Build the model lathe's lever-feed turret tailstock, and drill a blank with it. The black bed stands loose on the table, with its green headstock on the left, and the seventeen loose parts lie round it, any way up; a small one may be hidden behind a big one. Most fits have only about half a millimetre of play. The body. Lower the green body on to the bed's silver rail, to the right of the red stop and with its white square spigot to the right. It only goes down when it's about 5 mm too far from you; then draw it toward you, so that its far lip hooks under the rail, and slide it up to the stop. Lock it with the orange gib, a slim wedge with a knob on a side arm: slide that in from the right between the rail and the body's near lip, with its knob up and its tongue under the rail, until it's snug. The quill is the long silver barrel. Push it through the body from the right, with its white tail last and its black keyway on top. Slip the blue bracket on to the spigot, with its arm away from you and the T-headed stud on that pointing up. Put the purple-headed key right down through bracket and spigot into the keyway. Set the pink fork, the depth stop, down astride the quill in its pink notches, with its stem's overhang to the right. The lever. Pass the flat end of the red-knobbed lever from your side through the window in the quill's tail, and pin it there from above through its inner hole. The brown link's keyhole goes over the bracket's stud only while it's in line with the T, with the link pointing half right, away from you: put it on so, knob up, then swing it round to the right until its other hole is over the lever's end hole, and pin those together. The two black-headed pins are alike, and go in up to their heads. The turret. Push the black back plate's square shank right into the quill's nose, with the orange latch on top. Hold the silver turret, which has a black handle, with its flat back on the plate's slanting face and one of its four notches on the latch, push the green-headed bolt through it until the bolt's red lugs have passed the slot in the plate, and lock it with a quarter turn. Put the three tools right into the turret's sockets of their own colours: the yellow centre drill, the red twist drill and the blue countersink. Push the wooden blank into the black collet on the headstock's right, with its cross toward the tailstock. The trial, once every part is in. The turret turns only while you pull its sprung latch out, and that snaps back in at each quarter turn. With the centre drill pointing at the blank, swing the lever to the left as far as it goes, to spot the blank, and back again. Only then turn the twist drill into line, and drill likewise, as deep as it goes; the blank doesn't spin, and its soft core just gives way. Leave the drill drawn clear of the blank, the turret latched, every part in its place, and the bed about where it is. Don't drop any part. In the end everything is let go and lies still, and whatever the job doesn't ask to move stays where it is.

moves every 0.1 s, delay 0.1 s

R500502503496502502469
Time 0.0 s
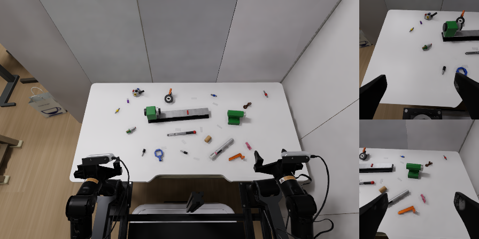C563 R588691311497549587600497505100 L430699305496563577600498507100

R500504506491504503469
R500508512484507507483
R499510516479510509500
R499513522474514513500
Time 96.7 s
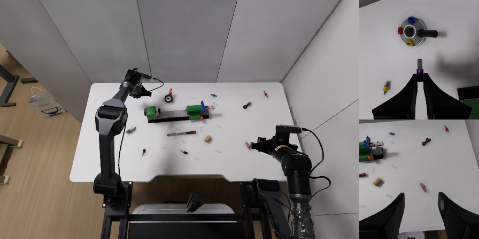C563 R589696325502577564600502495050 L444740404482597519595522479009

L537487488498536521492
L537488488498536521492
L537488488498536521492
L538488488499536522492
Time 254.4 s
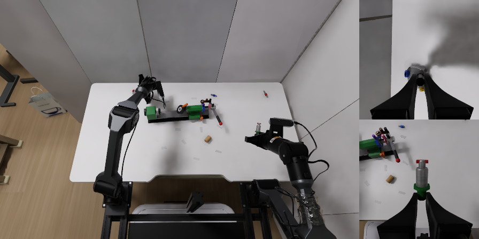C563 R582698329491583555599513497012 L448750421469585542526550418011

R435509531472511523490 L499466499
R434510531471514521490 L500450499
R433510531472518518490 L510442489503509501490
R433512531472519516490 L521441478506519501490
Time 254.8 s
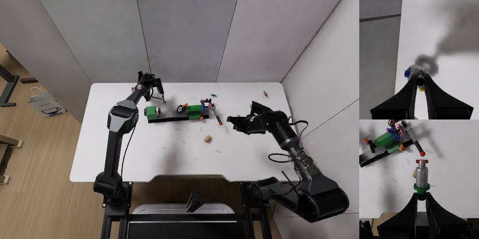C563 R559702342472592528591535477012 L448742420469585542525550417011

R433510530474521515490 L533457467510529499490
R434510530474522514490 L543472462513535498490
R433510529475523512490 L547482460516538494490
R433510529475524512490 L548486460517538490490
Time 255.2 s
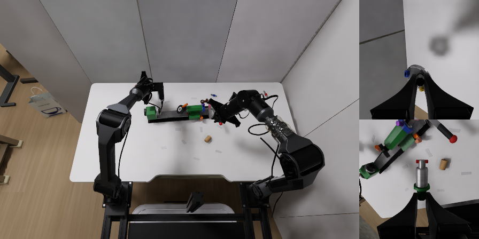C563 R537706354461592510575538446012 L456730409484581556502557418011

R433510528475524511490 L548486460517537485490
R434510528476524511490 L549486459516536483490
R434510527476524511490 L548487458515534479490
R434511527476524512490 L547487456513533477490
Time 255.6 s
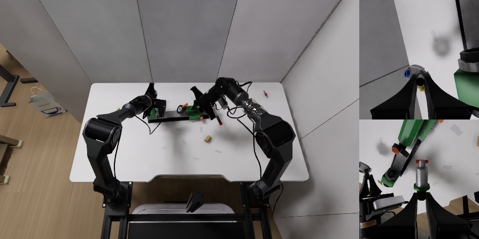C563 R515710366451587501551530419012 L472728395522571567482571432011

R434511527476523513490 L546489455509531473490
R434511528477522513490 L546490454507530471490
R441511524479519512490 L540493459504526472490
R448511520481516512490 L535499464502522475490
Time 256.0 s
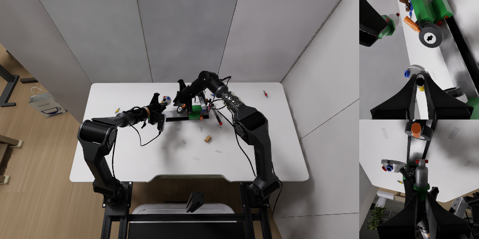C563 R493714379438579498523515404012 L486727382562552559483582445011

R466512512486511509490 L523511476501514484490
R480513506489508507490 L514518487501507491490
R492511500493503503490 L509517495501503496490
R500508499496501502490 L508511499
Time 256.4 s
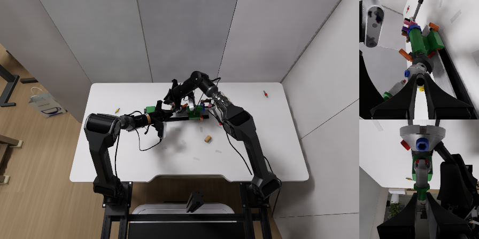C563 R483720384431572496509502400012 L493731375578540548488585448011

R501503499 L507503499
R501501498 L506498500502500497490
R500499498 L504495500502500497490
R500499497 L504495500
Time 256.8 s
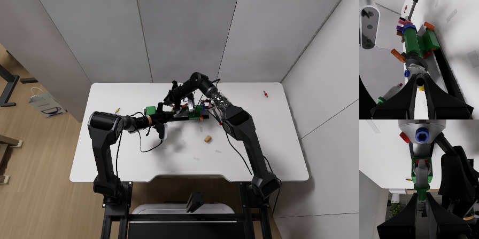C563 R483722384430572495507500400012 L494734374578540548489584448011

R500498497 L504495500
R500498497 L503495500
R500498498 L503497499
R500498498 L502498499
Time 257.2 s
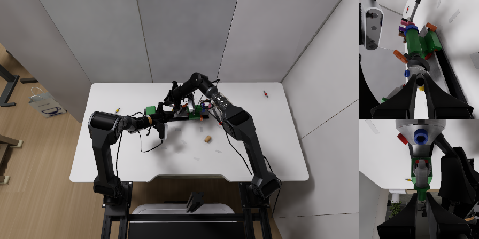C563 R483722384430571495507500400012 L495734375578539549490585448011

R500498498
R500498499
hold
hold
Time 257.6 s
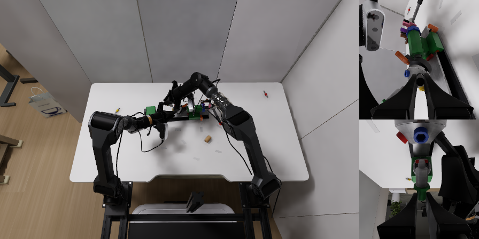C563 R483721384430571495507500400012 L495733375579538549491586449011

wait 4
R500501500
R501501500 L501500500
R502502500500500499490 L502500500
R503504500 L503500500
R505505501 L504500500
R506506501500501498490 L504500500
R506507501 L504500501
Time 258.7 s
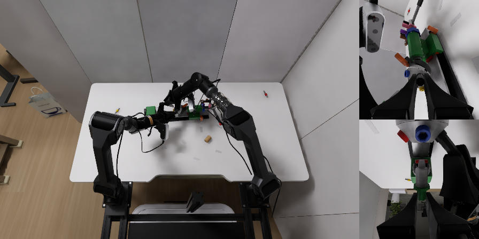C563 R484722384430571494507499400012 L497733374579538548491585449011

R505506501 L503499501
R505506501 L502499502
R505505502501500498490 L501499502
R503504503 L501499502
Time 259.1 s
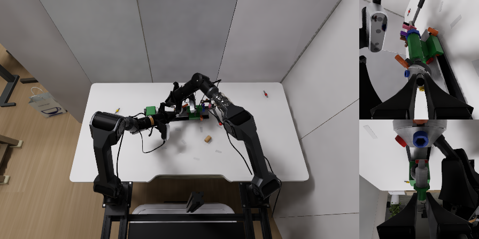C563 R485723383431572493508498400012 L498733374579537548491585449011

R503504503 L501498502
R502503503 L501498502
R502503503 L501498502
R502503503 L501498502
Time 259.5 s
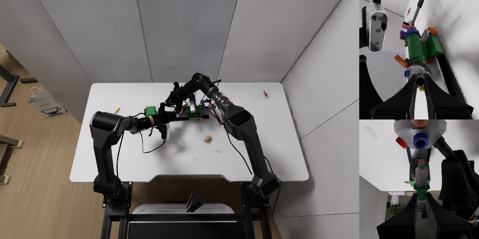C563 R485723383431572493508498400012 L498733374579538549491585449011

R502503503 L501498501
R502503502
R501502502
R500502501
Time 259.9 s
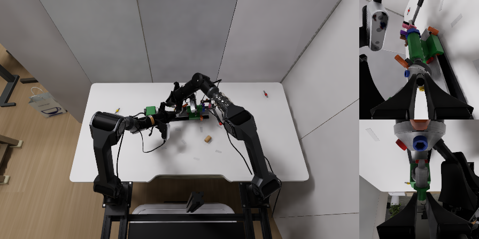C563 R486724383432573494508499400012 L498733374579538549491585448011

hold
hold
hold
hold
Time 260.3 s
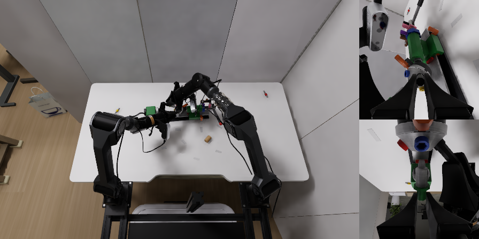C563 R486724384432573494507499400012 L498733374579538549490585449011

hold
hold
L501498500
L501498500
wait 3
R503503500
R506506499499499500490
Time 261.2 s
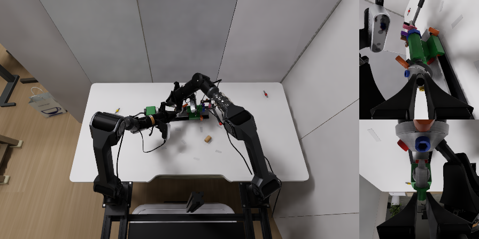C563 R486724384432573494508499400012 L498732374579538549490585449011

R505504500
R503500501
R501498500
R499498499
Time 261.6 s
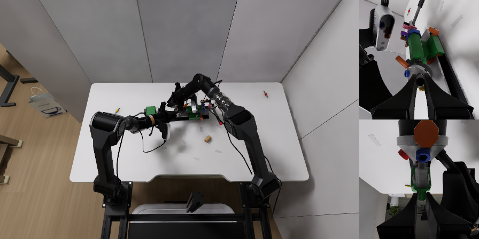C563 R487726384433574494508499400012 L498732374579538549490585449011

R499498499
R500498499
R500498499
hold
hold
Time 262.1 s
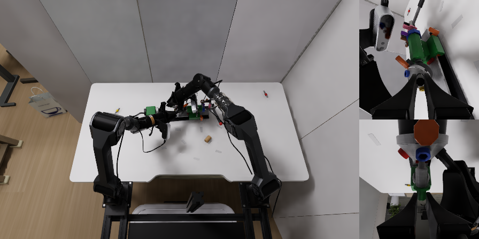C563 R487725384432573494508499400012 L498732374579538549490585449011

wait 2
R501500500
R502501500
R503502500
R505502501
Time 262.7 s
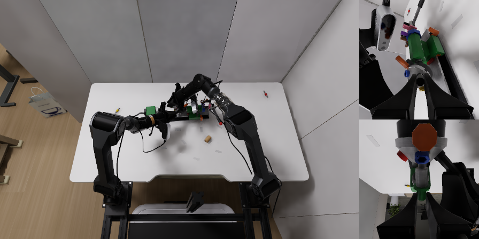C563 R488726383432573493508498400012 L498732374579538549490585449011

R505503500
R504502500
R504503500
R505503500
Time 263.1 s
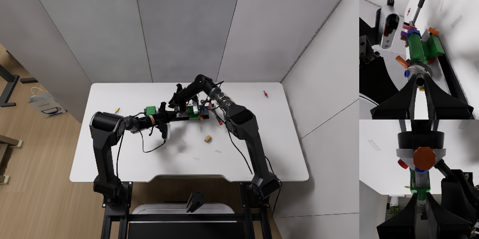C563 R489728384432573493508498400012 L498732374579538549490585449011

R504503500
R505504500
R505504501
R504502500
